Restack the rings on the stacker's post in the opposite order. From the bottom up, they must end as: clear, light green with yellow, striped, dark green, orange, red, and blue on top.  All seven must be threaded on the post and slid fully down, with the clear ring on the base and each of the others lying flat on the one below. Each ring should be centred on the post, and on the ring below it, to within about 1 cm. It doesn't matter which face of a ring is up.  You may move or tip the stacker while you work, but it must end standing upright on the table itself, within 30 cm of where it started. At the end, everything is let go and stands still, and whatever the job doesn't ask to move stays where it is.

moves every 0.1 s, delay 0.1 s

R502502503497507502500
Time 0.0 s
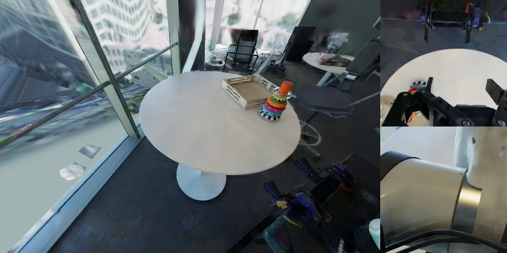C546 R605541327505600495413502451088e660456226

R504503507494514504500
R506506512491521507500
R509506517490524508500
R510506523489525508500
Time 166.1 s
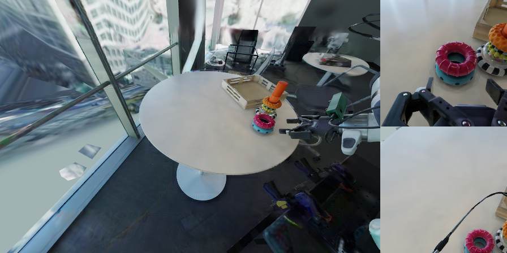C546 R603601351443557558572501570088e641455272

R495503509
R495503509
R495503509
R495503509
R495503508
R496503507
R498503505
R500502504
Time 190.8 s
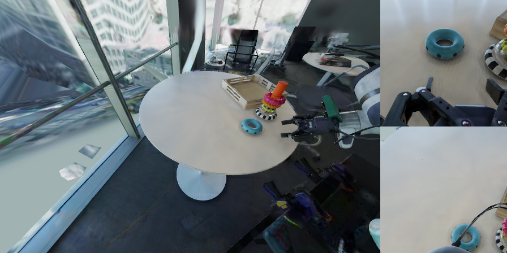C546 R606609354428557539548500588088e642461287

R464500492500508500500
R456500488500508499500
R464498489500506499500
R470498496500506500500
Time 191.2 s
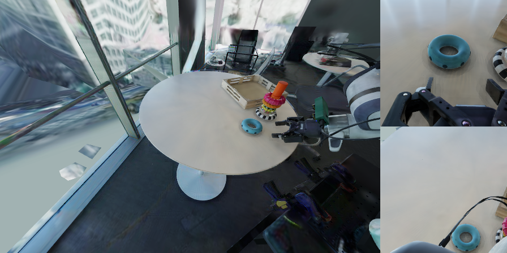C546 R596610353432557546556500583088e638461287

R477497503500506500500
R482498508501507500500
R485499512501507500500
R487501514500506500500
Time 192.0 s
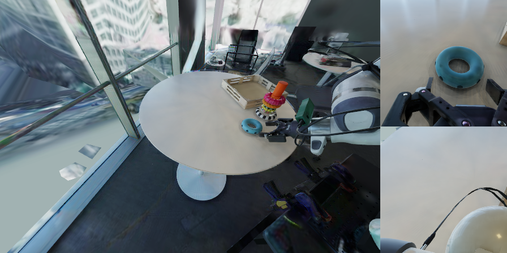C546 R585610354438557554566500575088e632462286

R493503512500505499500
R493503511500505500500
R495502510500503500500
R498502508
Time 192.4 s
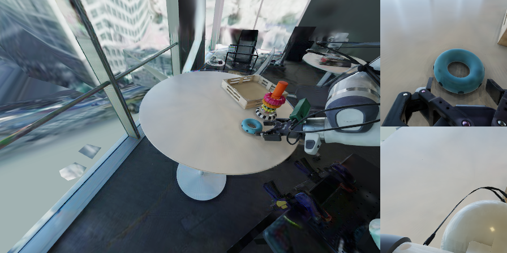C546 R583611356441557557569500572088e630462287

R499501507
R500500506
R500499506
R500499506
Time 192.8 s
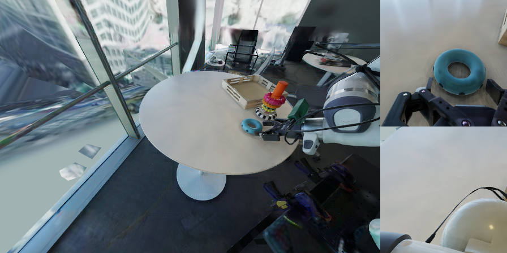C546 R582611357441557557570501572088e630463288

R500499506
R500499506
R500499506
R500499505
R501500503
R501501502
hold
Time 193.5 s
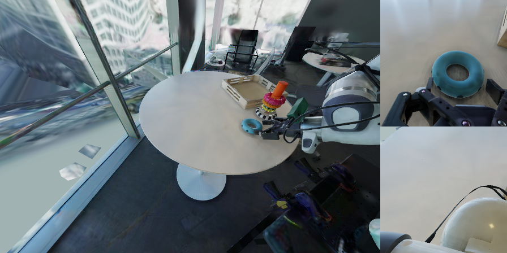C546 R582611358441557557570500571088e630463288

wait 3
R500502501
R500504502
R499507502
R499508502
R498509502500499500500
R498508503
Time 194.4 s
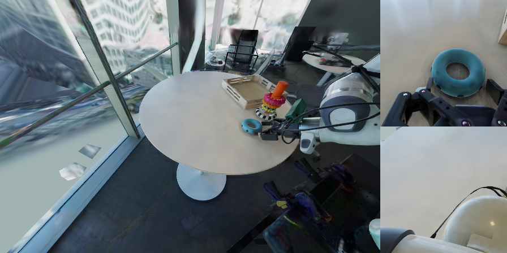C546 R582613358442558557570500571088e629464289

R498506503
R498503502
R499501501
hold
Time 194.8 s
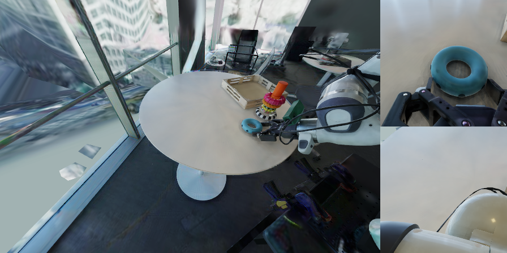C546 R582615358442559556570500572088e628465291

hold
R499498501
R499498501
R499498501
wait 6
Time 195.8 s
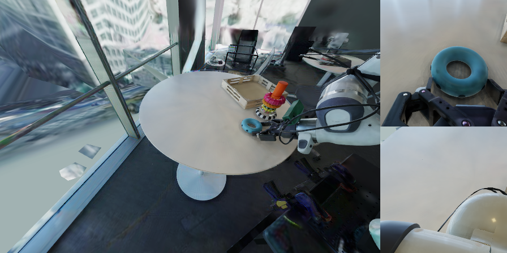C546 R582615359442558557570500572088e628465291

hold
R500500498
R500500498
R500500498
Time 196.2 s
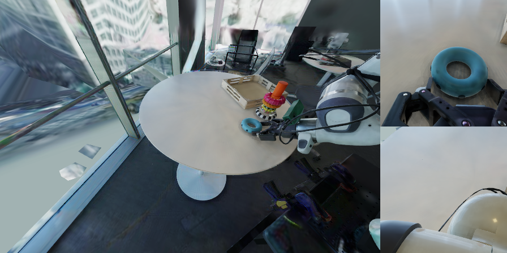C546 R582615359441558557570500572088e629465292

R500500498
R500500498500500500466
R500500498500500500466
R501500498500500500467
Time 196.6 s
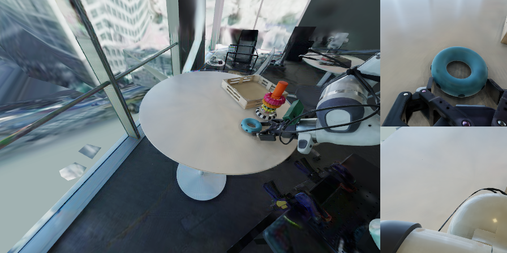C546 R581615359441558557569500572087e629465292

R501500498500500500467
R501500498500500500467
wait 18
R500487501
R500474501
R502455503500498500490
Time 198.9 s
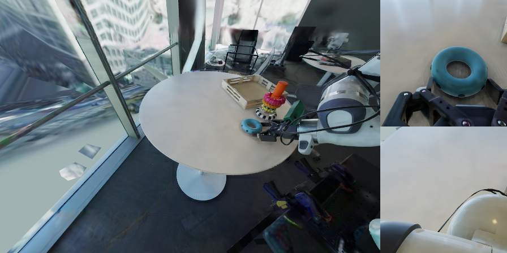C546 R582614358441558557569500572087e629465290

R503438505500496500490
R507425507500494501490
R511418508500494501490
R515416509500494502490
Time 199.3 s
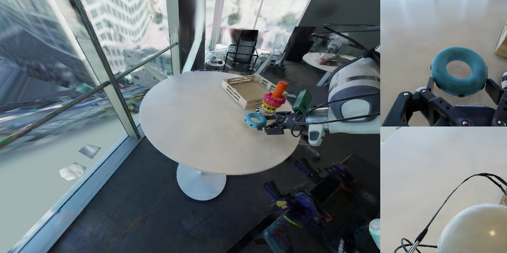C546 R583602359438559552564499577087e634459280

R518416509500494502490
R522418511500494502490
R526419512500495502490
R531428519500495502490
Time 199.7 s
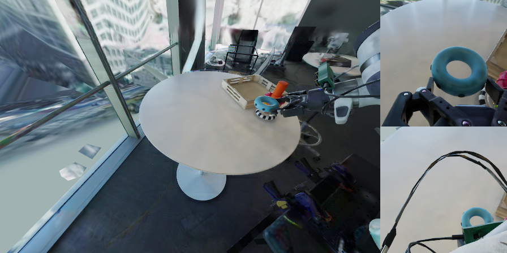C546 R589580362433559546556499583087e642453263

R534436526500495502490
R533453531500495503490
R528468536499494504490
R519481532499496504490
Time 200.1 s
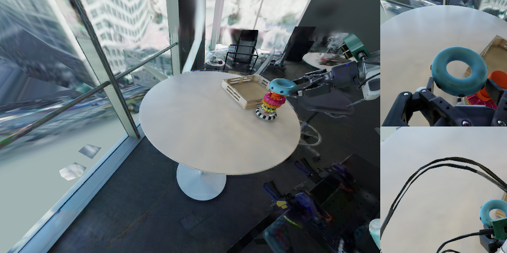C546 R600564368431559542550497586087e648452252

R514491533498496504490
R510498533497495503490
R508501534497495503490
R507501532497496503490
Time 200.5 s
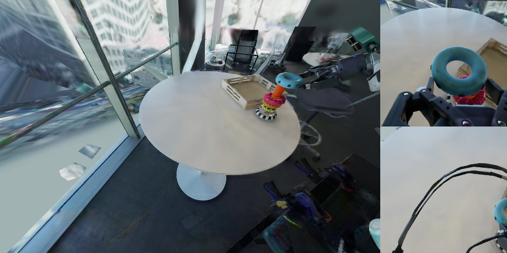C546 R607562374429558539546497589087e649452256

R505501530498497503490
R504500526498497503490
R502499524499496503490
R502498522499496503490
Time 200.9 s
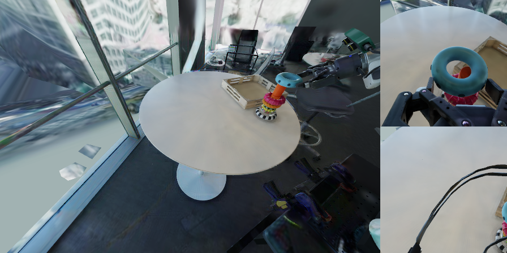C546 R610564379428559536544498590087e648453263

R502498521499496502490
R502498521500497502490
R502498520500497502490
R500497518500497502490
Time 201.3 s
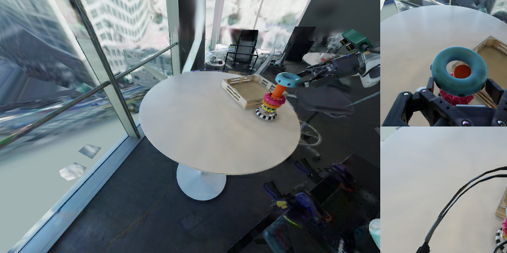C546 R612565382427559534542499591087e648453266

R499496515500497502490
R498495513500498502490
R497494512500498503490
R497494511500498503490
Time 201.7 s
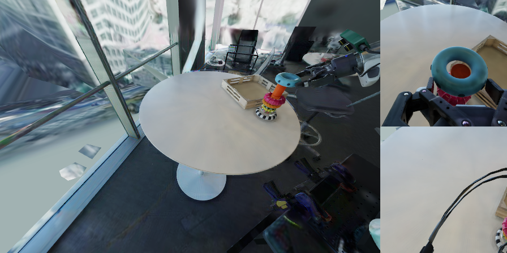C546 R612566383427559533541499591087e647454268

R497494511500498503490
R498494512
R497494512
R497494511
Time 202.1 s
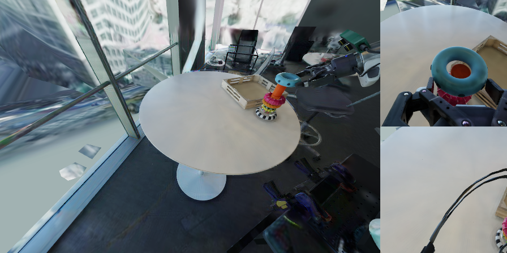C546 R612565383426559533541500591087e647454269

R497494511
R497494511
R497494511
R497494511
R497494511
R498495510
R499498507
R499500503
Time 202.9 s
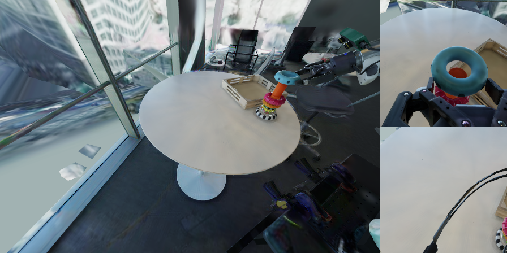C546 R612564385425557532539500592087e647454270

hold
hold
R499498500
R499498500
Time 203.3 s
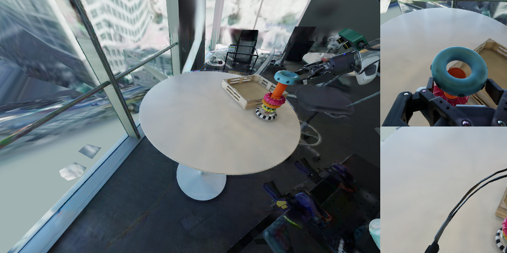C546 R612564386425557532539500592087e647454271

R499498500
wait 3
R499503499
R499508499
R499512499
R499516499
R499518500
R499518501
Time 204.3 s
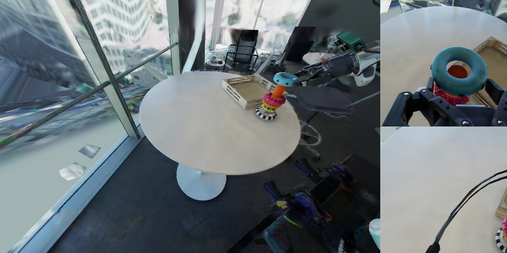C546 R612567385425558531539501592087e647455273

R499522502
R499525502
R499525503
R499519503
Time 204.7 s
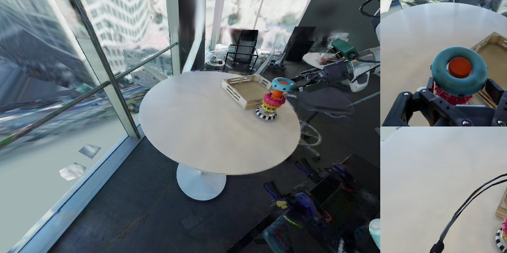C546 R612573385425558530538501592087e646456277

R499516503
R499513504
R499511504
R499511504
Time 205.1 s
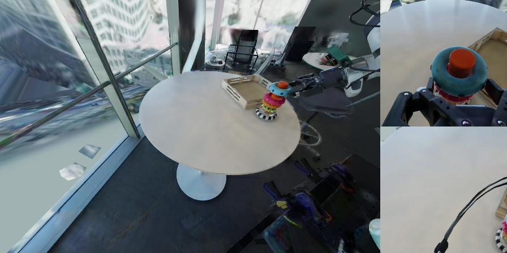C546 R612578385425558530538502592087e646457280

R499511504
R499511504
R499511503
R499508503
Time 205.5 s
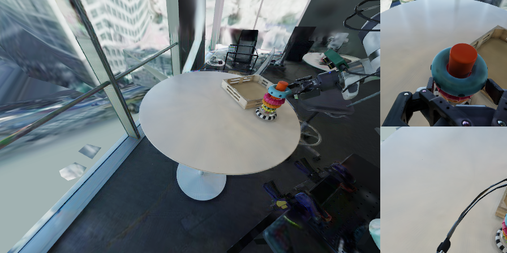C546 R612581385424558530538502592087e645458283

R499506503
R499503503
R499501503
R499501503
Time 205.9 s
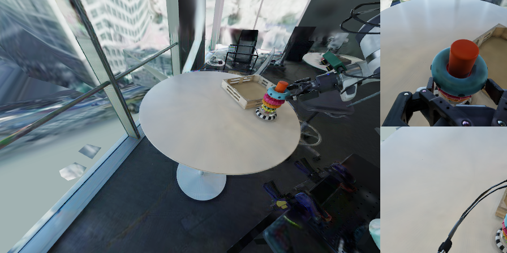C546 R612583385424558530538502592087e645459284

R499501503
R499501503
R499501502
R499501502
R499501502
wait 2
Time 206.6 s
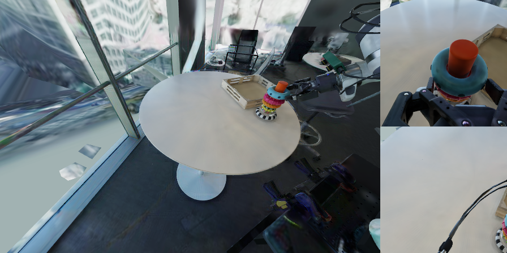C546 R612583385424558531538501592087e645459284

hold
hold
hold
hold
hold
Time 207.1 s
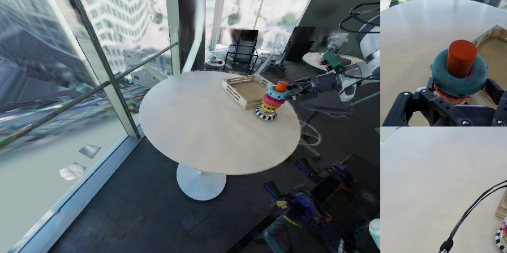C546 R612583386424557532539501592087e645459284

hold
hold
hold
R499500499500500499514
hold
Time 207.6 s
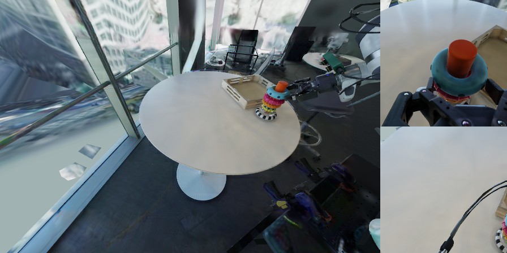C546 R612583386424557532539500592087e645459284

hold
hold
hold
hold
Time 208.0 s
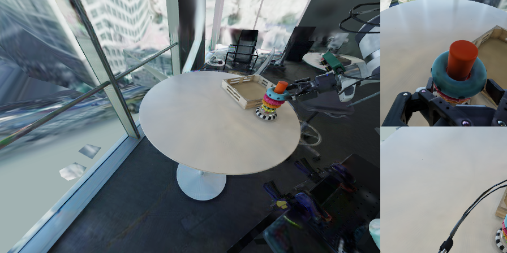C546 R611583386424557532539500592088e645459284

hold
hold
hold
hold
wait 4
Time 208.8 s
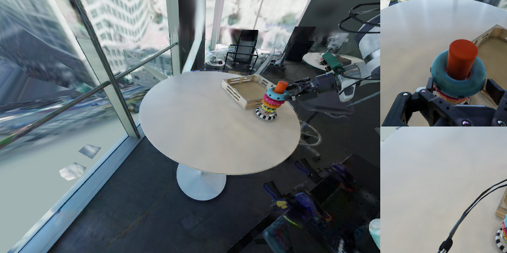C546 R612583386425558532539500592088e645459284

R509498495
R519498491
R532497485
R542497480
R535495481
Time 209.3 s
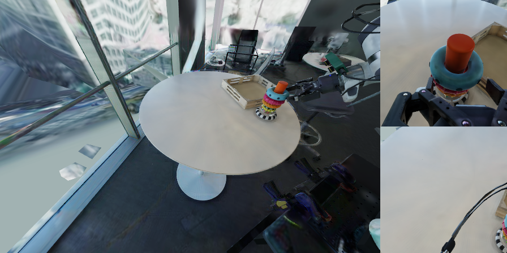C546 R616584385426559533540500592088e646459284

R531493480500499503500
R525493480500498503500
R523493480500497503500
R519493482500497504500
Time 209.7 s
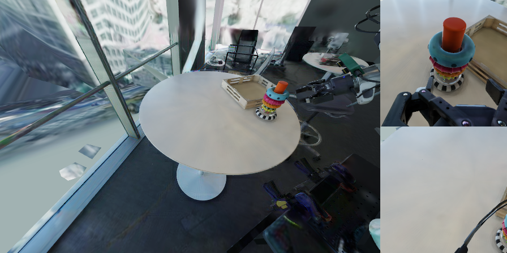C546 R626583382427560534542499591088e648458281

R517493483500497504500
R514494485500497504500
R512495486500497503500
R510495487500498503500
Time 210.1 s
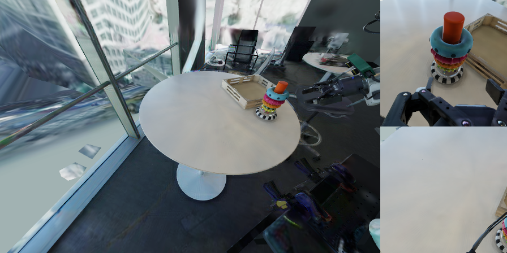C546 R631583379427559534541499591088e650457280

R509495487500498503500
R509494487500498503500
R510494487500497504500
R507494488500497504500
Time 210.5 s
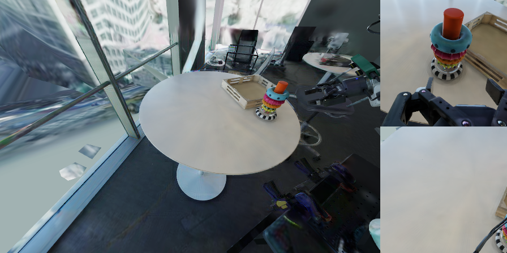C546 R634583378427560534542498591088e651457279

R505494489500497504500
R502495490500497503500
R501495491500497503500
R501495491499498503500
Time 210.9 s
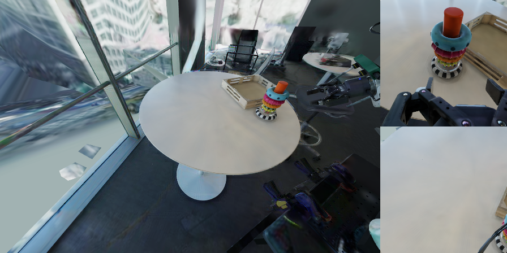C546 R635583377427559534541498591088e651457279

R501495491499498503500
R501495491499498503500
R501495491499498503500
R501495492499498503500
R501495493499498503500
R501496496
R500497497
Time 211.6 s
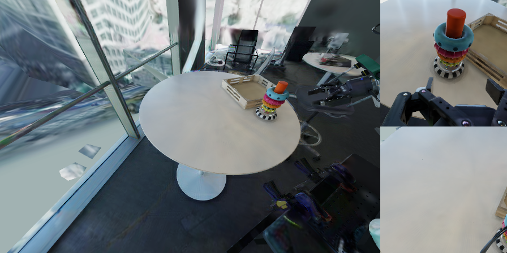C546 R636582376426558533540499592088e652457279

R500498498
R500498498
R500498498
R500498498
R500498498
R500498498
R501499498
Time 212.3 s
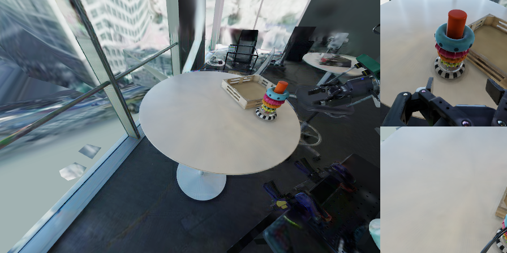C546 R635582376425558532539499592088e652457278

R501499499
hold
hold
hold
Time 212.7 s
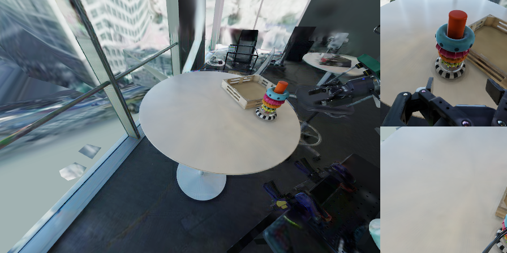C546 R636582375425558532539500592088e652457278

hold
hold
hold
hold
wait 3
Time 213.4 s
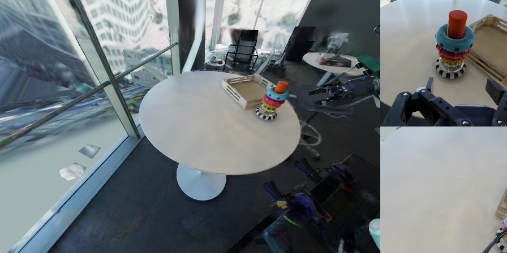C546 R636582375425558532539500592088e652457278

hold
hold
hold
hold
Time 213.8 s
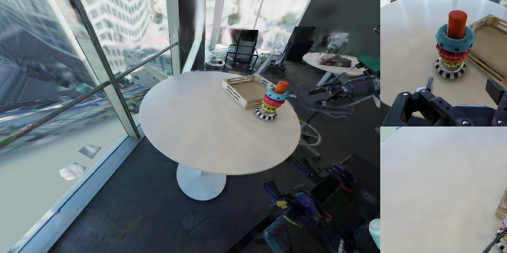C546 R636581375425558532539500592088e652457278

done
